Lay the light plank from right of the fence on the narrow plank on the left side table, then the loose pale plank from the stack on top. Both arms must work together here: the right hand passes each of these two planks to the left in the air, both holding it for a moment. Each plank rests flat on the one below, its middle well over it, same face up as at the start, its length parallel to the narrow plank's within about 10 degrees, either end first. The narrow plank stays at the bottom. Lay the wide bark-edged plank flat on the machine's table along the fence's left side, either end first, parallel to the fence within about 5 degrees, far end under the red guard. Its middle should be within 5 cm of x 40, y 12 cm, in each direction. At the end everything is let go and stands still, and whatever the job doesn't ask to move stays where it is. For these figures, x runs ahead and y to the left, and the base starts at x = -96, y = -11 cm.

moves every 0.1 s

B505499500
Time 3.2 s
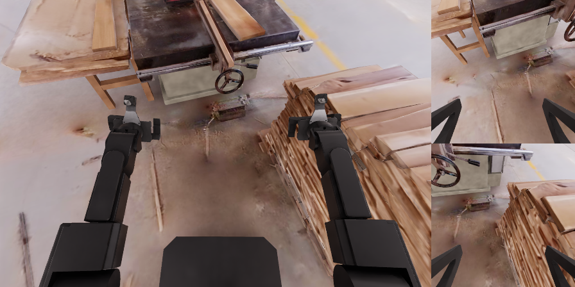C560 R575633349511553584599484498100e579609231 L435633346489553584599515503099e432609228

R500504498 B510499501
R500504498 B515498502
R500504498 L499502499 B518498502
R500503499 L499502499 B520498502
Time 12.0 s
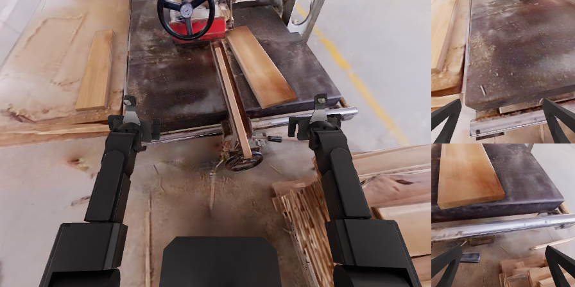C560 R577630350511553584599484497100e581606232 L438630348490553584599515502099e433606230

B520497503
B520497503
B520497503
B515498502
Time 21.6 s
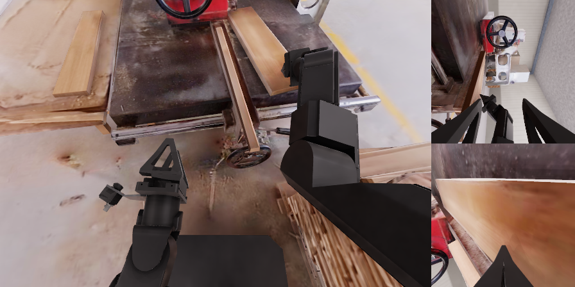C560 R561613390480568571517573434000e559589284 L481581298505494600500400494049e450598179

R499498500 L500502501
R500498500 L500502501
L500502501
L500502501
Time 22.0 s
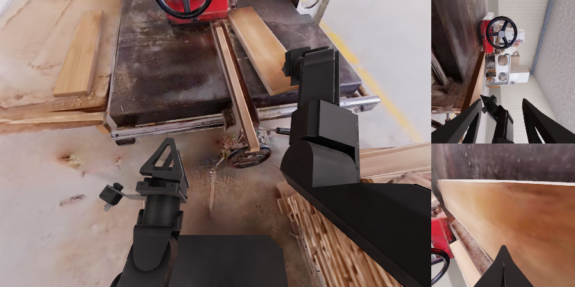C560 R561612390481567571518574435000e559589284 L481581298505494600500400494049e450598179

L500502501
R498502499
R498502500
R498501500
R498502500
R499502500
hold
R499502499
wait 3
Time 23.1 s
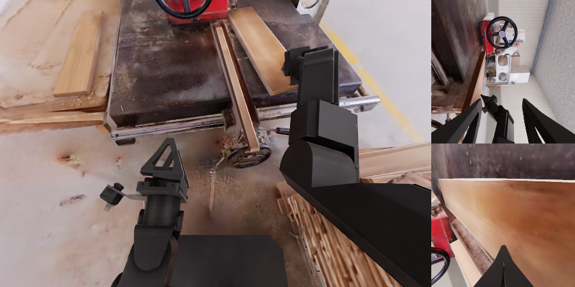C560 R561612391481567572518574435000e559589284 L481581298504494600500400494049e451598179

hold
R503509500
R505520499
R507527497499499501500
R506533495498499502500
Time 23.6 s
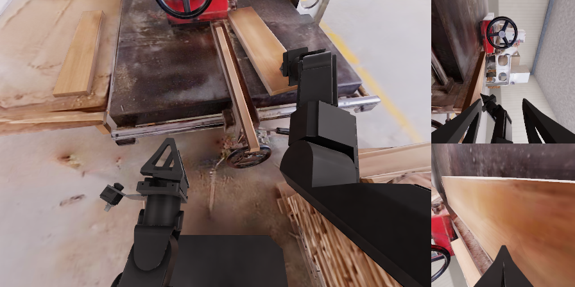C560 R560614392479564574520577439000e559589283 L481581298504494600500400494049e451598179

R511530493497501500500
R510523492496501500500
R510523491496501500500e514505495
R510525491496502500500e516505494
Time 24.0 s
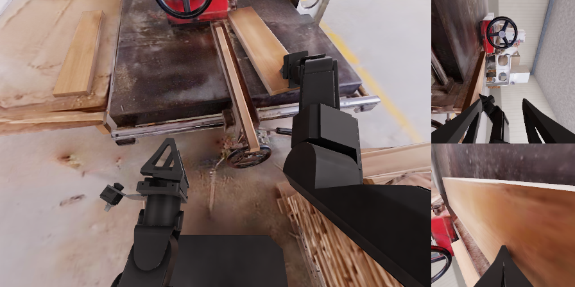C560 R561615393478562575517578440000e561589283 L481581298504494600500400494049e451598179

R512527486495501498500
R511529482494501499500
R513531477494501499500
R513532474494501500500
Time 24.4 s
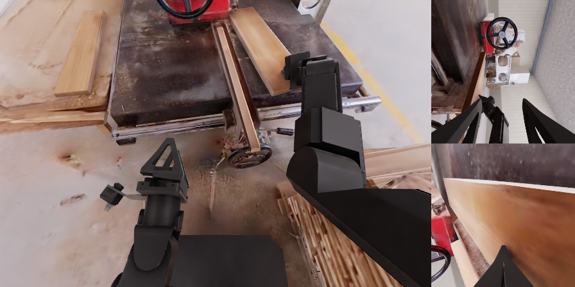C560 R562615392479561576519579441000e562591281 L481581298504494600500400494049e451598179

R512534471494501500500
R513535469494501499500
R513536466493501500500
R513538465492501500500e513517474
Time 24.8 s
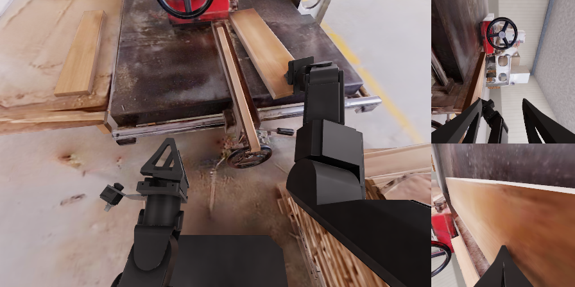C560 R564615387479560577518580443000e563594276 L481581298504494600500400494049e451598179

R514539465492501499500e515517473
R515539463492501498500
R513541462491501499500
R513542462491501499500
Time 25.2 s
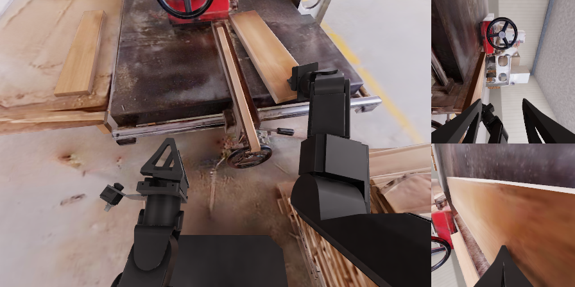C560 R565615380479559578519581444000e565598270 L481581298504494600500400494049e451598179

R514543462490501499500
R514545461490501500500
R514547460490502499500
R514547459489502500500
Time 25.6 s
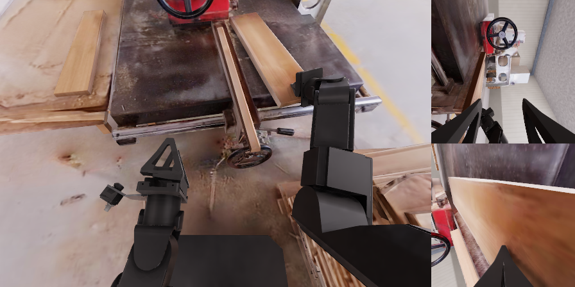C560 R567615375479558579520581445000e566600265 L481581298504494600500400494049e451598179

R514547460489502500500e513513469
R514548460488502500500e514512470
R516548460489501499500
R513557460486502500500e510511472
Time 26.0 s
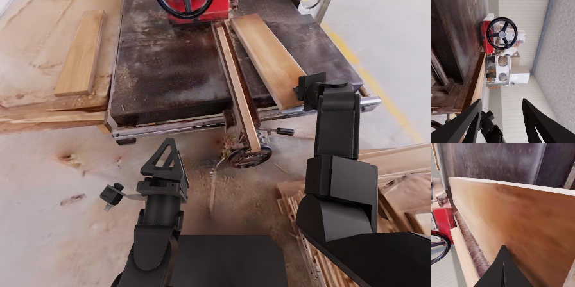C560 R568615371478557579520582446000e568602261 L481581298504494600500400494049e451598179

R512551464488502500500
R511551467487501499500
R511552466487502499500
R512552465487502499500
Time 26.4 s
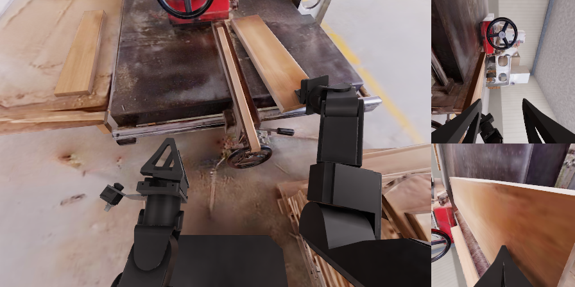C560 R569615368478557579520582447000e569603258 L481581298504494600500400494049e451598179

R511551466487502500500
R514561461485502500500e509509473
R511554468487502500500
R510553472487502500500
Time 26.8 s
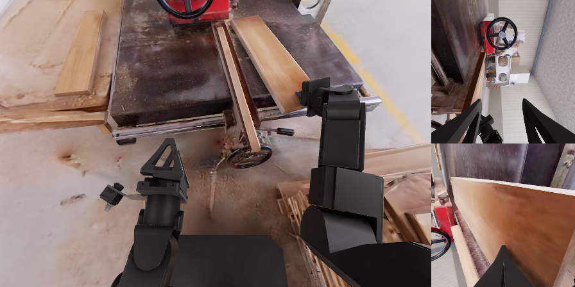C560 R569615367478556580520583447000e569604257 L481581298504494600500400494049e451598179

R508552472486501500500
R500500500500500500500
R500500500
R500503498
R501504498
R502505498
R502505498
R501505498
R502504498
R501504498
R501504499
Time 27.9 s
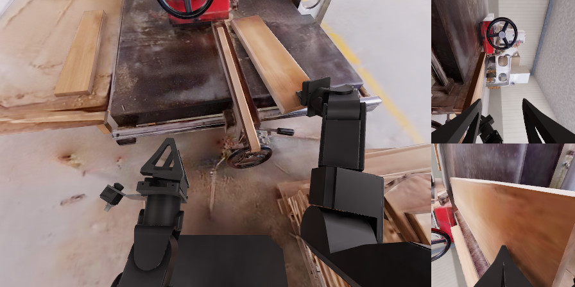C560 R570615367479556580520582447000e570604256 L481581298504494600500400494049e451598179

R501504499
R501503499
R500503499
R500503499
R500503499
R500503499
R500503499
R502493493500499501500
R504484488
R511482482506498503514
R514480482513496506514
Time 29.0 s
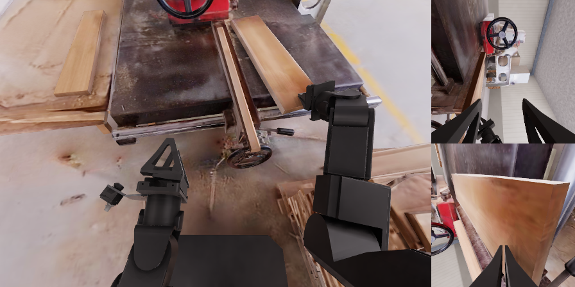C560 R570613362475555579518583448003e571605253 L481581298504494600500400494049e451598179

R520486480514496508527
R523490480514496509517
R522495488516497507516
R520503494516499506509
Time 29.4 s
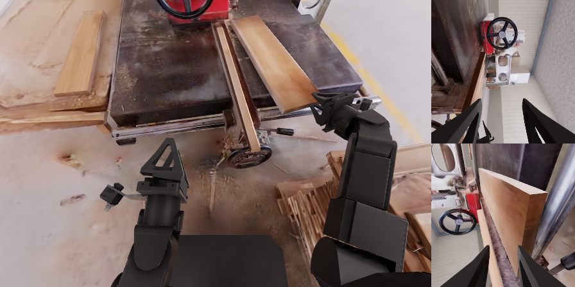C560 R576609354462529588510596472035e572608239 L481581298504494600500400494049e451598179

R515513498513498506512
R512516500510498505509
R510514501508499504505
R508507502505500502500
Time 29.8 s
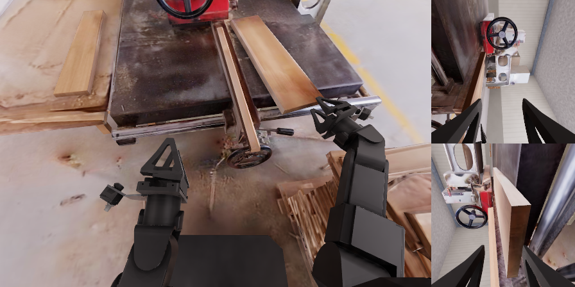C560 R579614353459514590505599487045e573608236 L481581298504494600500400494049e451598179

R507505502504499502508
R507501502507498502508
R509504503506499502500
R508505504506499503500
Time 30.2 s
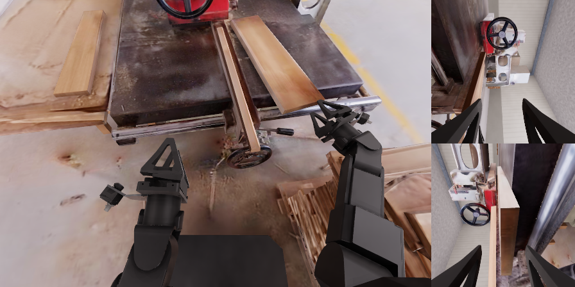C560 R581617352456505590502600495052e574608236 L481581298504494600500400494049e451598179

R508503504507499503500
R507502504504500502500
R505498505
R503491506
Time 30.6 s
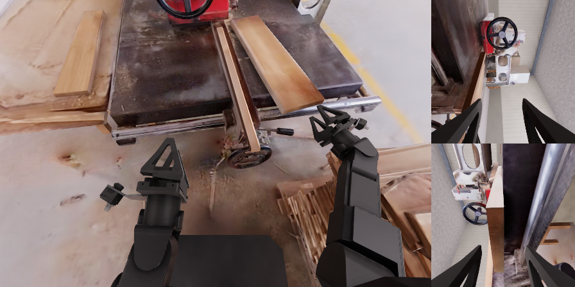C560 R582620350456502590500600497052e574608236 L481581298504494600500400494049e451598179

R503490507
R503490507
R503490506
R503492505
R502496503
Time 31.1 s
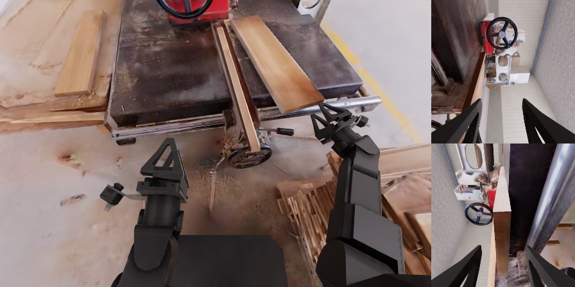C560 R582618352456501590500600499052e574608237 L481581298504494600500400494049e451598179

R501498502
hold
hold
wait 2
R497501507
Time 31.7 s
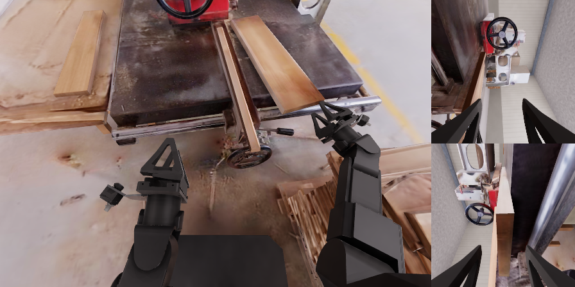C560 R582618352456500590500600499052e574608238 L481581298504494600500400494049e451598179

R494502515
R490502519
R488503519
R484506519
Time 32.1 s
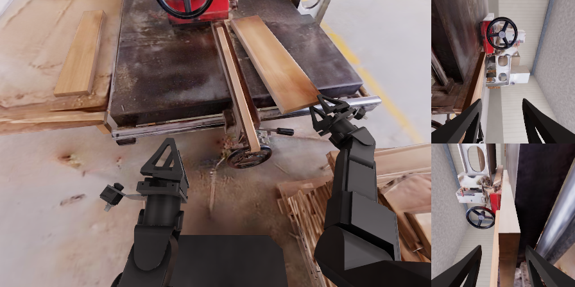C560 R582617359457499590500600501052e574607244 L481581298504494600500400494049e451598179

R482507520
R481506522
R480506522
R483507513499498500480
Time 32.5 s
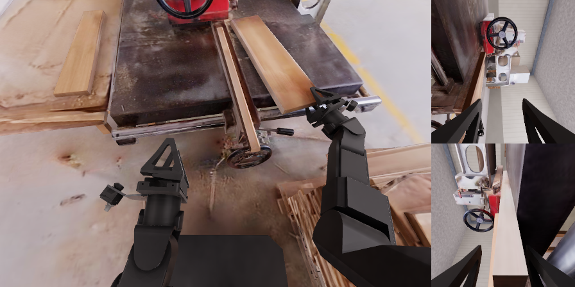C560 R579617368457499590500600501047e575605251 L481581298504494600500400494049e451598179

R486507504498498500480
R490507499498498500491
R490505498
R491505498
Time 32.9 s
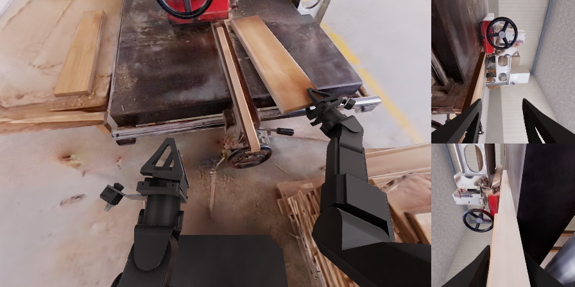C560 R578617368457500590500600500032e575605252 L481581298504494600500400494049e451598179

R491505498
R492503499
R495502500500500500469
R498501500500500500469
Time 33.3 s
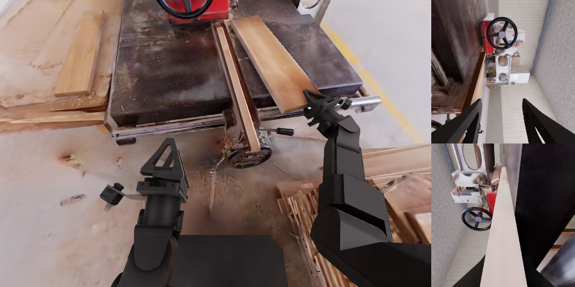C560 R576618369456500590500600500020e574605252 L481581298504494600500400494049e451598179

R499500500500500500481
R500500500500500500481
R500501500500500500481
R501489498503500500490
R502478496505500501490
R505466490507500501490
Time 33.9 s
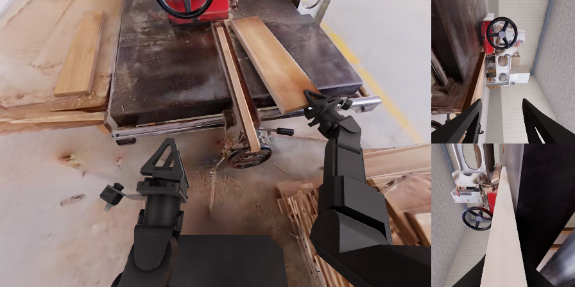C560 R576617368456500590499600499021e573605251 L481581298504494600500400494049e451598179

R507457486508501501490
R511448478508501500490
R516438474509502499490
R520432469511503498490
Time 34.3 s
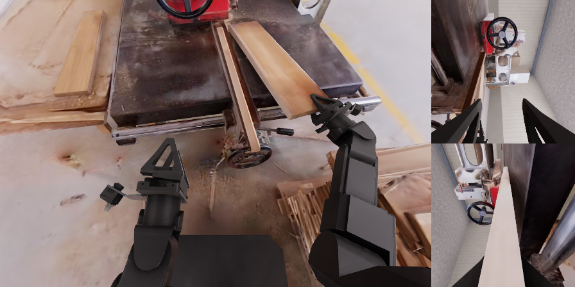C560 R577610355454502589496600496021e571608240 L481581298504494600500400494049e451598179

R520428469512503498490
R518427469512502497490
R516425468513501497490
R512439482512502496490
